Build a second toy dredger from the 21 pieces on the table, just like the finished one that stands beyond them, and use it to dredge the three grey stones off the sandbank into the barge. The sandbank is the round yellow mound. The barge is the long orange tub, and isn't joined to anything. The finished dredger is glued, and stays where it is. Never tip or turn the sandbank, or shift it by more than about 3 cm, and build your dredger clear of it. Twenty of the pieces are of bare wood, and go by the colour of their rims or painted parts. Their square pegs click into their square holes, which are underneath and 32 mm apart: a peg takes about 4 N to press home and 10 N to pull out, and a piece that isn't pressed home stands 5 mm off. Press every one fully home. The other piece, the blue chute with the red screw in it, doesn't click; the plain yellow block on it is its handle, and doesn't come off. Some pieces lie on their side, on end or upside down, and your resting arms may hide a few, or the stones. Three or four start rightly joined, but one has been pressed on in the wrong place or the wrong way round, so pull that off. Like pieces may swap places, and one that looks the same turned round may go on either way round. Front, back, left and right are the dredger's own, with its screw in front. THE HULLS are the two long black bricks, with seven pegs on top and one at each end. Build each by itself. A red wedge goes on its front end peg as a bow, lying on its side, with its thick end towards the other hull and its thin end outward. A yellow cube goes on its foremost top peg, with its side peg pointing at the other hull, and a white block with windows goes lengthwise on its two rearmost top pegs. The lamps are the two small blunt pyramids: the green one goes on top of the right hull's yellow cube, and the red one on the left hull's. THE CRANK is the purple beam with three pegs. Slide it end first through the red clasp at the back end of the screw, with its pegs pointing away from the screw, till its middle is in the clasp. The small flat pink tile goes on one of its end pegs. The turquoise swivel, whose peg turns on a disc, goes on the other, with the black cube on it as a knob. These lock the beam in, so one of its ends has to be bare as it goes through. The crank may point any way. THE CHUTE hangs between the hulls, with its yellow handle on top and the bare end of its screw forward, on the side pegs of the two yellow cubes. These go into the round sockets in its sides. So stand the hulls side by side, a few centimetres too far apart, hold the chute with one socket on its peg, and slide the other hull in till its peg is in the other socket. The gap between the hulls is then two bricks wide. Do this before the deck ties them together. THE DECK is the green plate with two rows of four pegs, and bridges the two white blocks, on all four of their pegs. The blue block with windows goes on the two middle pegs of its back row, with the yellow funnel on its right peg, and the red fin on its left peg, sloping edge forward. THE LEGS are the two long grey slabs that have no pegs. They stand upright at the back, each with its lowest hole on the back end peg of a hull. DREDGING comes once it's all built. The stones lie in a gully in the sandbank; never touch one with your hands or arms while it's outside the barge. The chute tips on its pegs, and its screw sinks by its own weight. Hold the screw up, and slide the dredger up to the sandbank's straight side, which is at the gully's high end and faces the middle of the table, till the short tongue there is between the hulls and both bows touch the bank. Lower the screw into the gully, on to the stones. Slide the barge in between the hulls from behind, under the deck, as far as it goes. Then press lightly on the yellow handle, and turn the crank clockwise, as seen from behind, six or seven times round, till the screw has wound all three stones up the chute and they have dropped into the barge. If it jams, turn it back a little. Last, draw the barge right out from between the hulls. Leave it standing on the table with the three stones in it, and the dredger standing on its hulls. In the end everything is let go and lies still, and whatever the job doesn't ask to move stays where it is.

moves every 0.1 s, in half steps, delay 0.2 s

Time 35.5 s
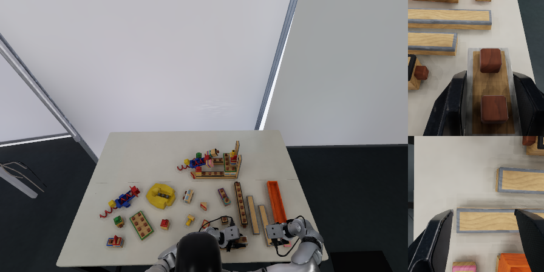C547 R568732317456589508490487599048e573670280 L544738314587549503505499400031e464723293

L496518499496496507490
L493518493497498509490
L489518492499498507490
L484518490496498507490
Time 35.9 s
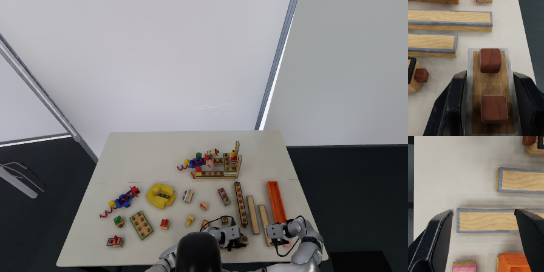C547 R568732317456589508490487599048e573670280 L545738314587549504505498400031e465723293

L482518493494498506490
L479518499496498507490
L482518504496498507490
L485518510494498506490
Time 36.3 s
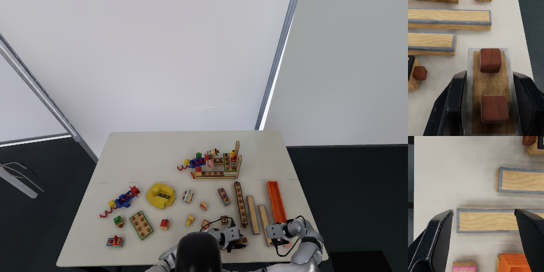C547 R568732317456589508490487599048e573670280 L544738313587549505506499400031e464724293

L490522507494498506490
L494524506496498507490
L482554504493494516490
L467582502487492524490
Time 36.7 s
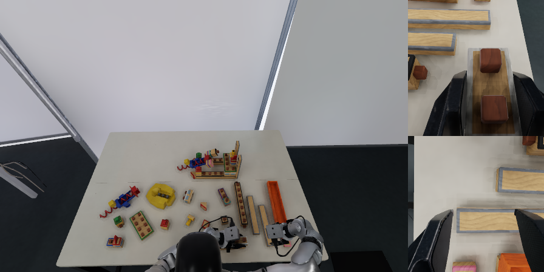C547 R568732317456589507490487599048e573670280 L544738313587549504505499400031e464724293

L463586503487490527490
L449608503479488538490
L500500500500500500490
L500500500500500500490
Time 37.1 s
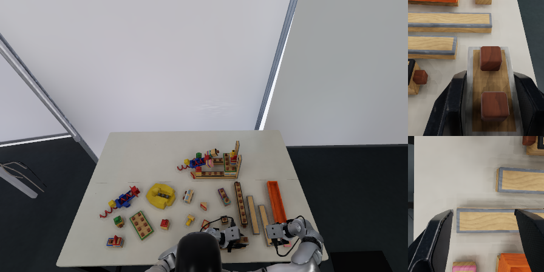C547 R568732317456589507490487599048e573670280 L545738314588547504504499400031e464724292

L489514503497496506490
L490514501
L490516501497498506490
L490514501497498506490
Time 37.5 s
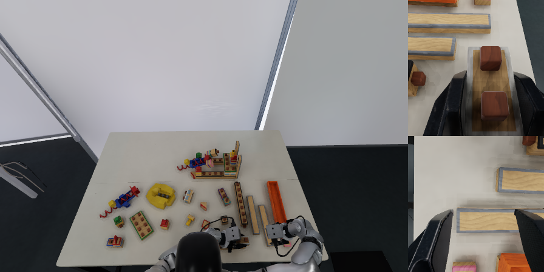C547 R568732317456589507490487599048e573670280 L546738314588547504504499400031e465724292

L484508502496496507490
L480500503494496511490
L480492503494496511490
L483488503494496511490
L489488503497498506490
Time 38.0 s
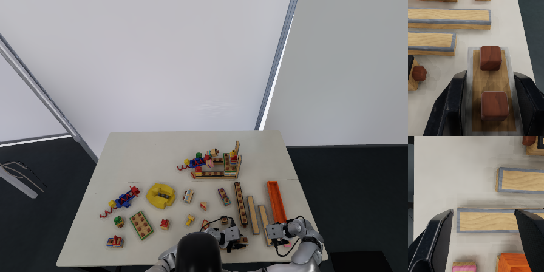C547 R568732317456589507490487599048e573670280 L544738313586550504505499400031e465723293

L496490501
L501490499
L501490501
L503490500
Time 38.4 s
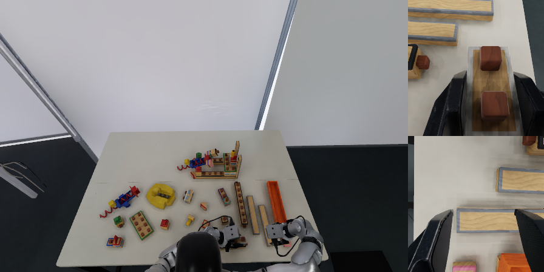C547 R568732317456589507490487599048e573670280 L542738314584555504507497400031e465723294

L503490500
L503492500
L500496500
L500498500
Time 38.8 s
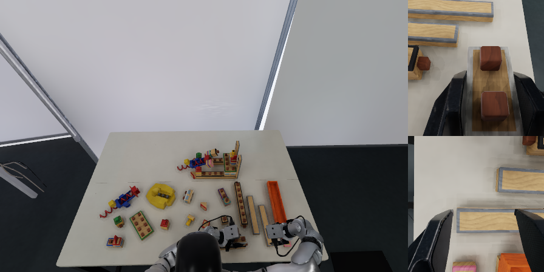C547 R568732317456589507490487599048e573670280 L542738314584554504507497400031e465722294

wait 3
L486484480501506490490
L471468461501512482490
L476476459501508484490
L488488469501504490490
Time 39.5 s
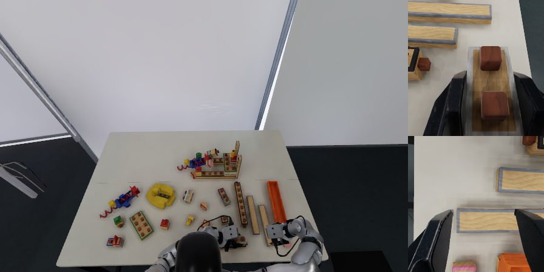C547 R568732317456589507490487599048e573670280 L541737314585553504506497400031e464723294

L494504480501498499490
L493512485
L494514486501496504490
L493518487501496504490
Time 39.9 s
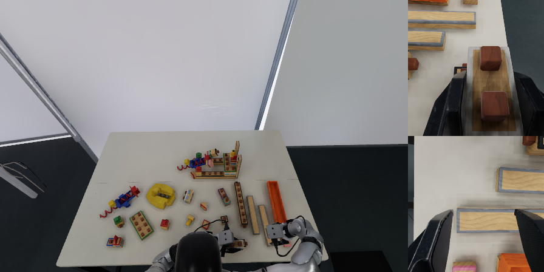C547 R568732317456589507490487599048e573670280 L538734308589546501503497400031e458725290

L493516490
L496510493
L499506496
L499504496
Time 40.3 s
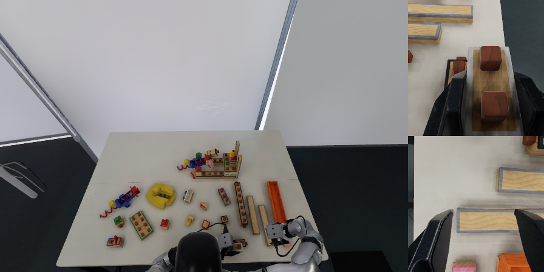C547 R568732317456589507490487599048e573670280 L537736306588547503505498400031e458726288

L499506496
L500506497
L499506499
hold
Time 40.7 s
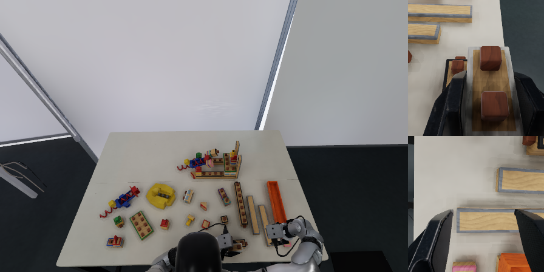C547 R568732317456589507490487599048e573670280 L537736306588547503505498400031e457726288

hold
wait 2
L509500511
L519500521
L526500531
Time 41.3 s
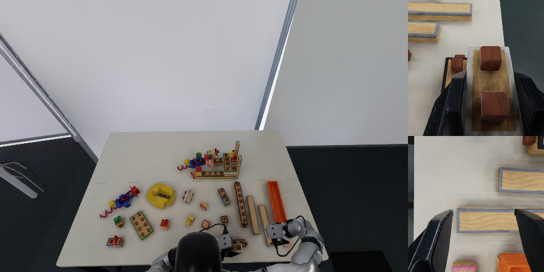C547 R568732317456589507490487599048e573670280 L537736306588548503505498400031e458726288

L529498537
L527498538
L524498535
L514506523
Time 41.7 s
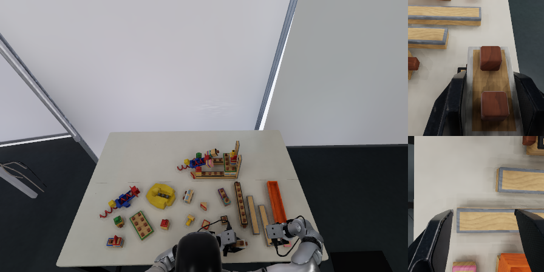C547 R568732317456589507490487599048e573670280 L541737310587548503505498400031e461725291

L507512513
L503514506500498500490
L499518501
L496516501499498504490
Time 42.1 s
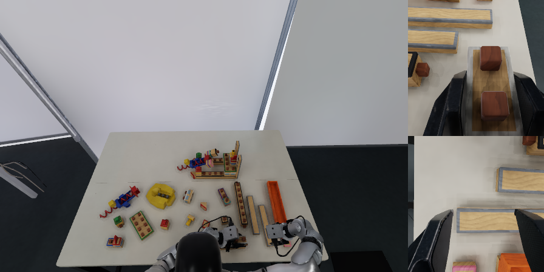C547 R568732317456589507490487599048e573670280 L543738314588548504506498400031e463724292

L490516501497498506490
L492516503496498507490
L494516506496498507490
L496516504496498507490
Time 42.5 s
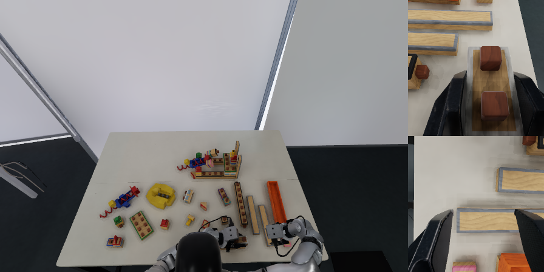C547 R568732317456589507490487599048e573670280 L544738314589546504505499400031e463724292

L499516501496498507490
L497516497497498506490
L496516496497498506490
L491516494499498507490
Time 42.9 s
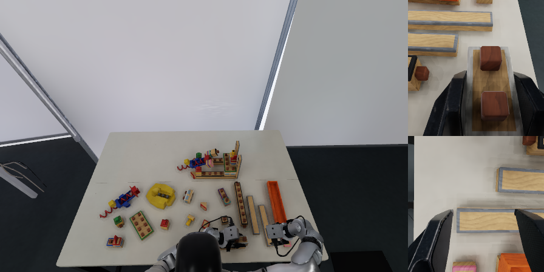C547 R568732317456589507490487599048e573670280 L544738314589546504505499400031e463724292

L489516492496500507490
L486516494496500507490
L483516497496500507490
L486516503496498507490
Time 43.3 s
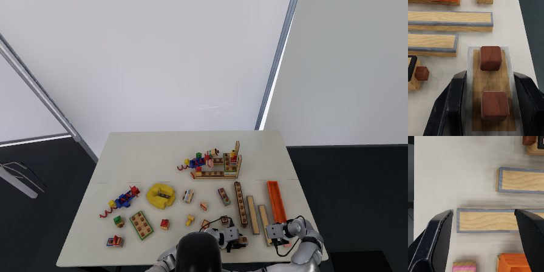C547 R568732317456589507490487599048e573670280 L544738314589546505506500400031e463724292

L487516507496498507490
L493516510496498507490
L496516513496498507490
L500516508494496506490
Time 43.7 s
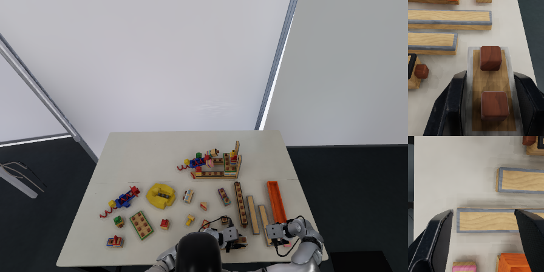C547 R568732317456589507490487599048e573670280 L543738314589546504505500400031e463724292

L501516504496496507490
L499516499496496507490
L496516493496498507490
L490516490496498507490
